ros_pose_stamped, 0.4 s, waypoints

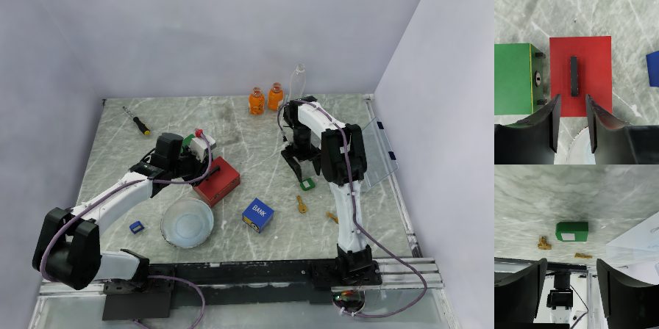R 323 -231 57, -34 -14 -93, 38 -93 0, 62. L 306 119 128, 52 -57 -64, -74 -67 0, 31. Camera -175 -1 952, 52 -2 -85, -3 -100 0
right_pose: {position: {x: 0.3228, y: -0.2311, z: 0.0574}, orientation: {x: 0.964, y: 0.189, z: -0.183, w: 0.034}}
right_gripper: {position: 0.0622}
left_pose: {position: {x: 0.3056, y: 0.1193, z: 0.1279}, orientation: {x: 0.829, y: -0.366, z: 0.387, w: 0.172}}
left_gripper: {position: 0.0309}

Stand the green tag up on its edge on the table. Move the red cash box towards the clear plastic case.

right_pose: {position: {x: 0.3198, y: -0.2316, z: 0.0079}, orientation: {x: 0.963, y: 0.193, z: -0.185, w: 0.035}}
right_gripper: {position: 0.0617}
left_pose: {position: {x: 0.3269, y: 0.0981, z: 0.0931}, orientation: {x: 0.833, y: -0.362, z: 0.383, w: 0.170}}
left_gripper: {position: 0.0298}
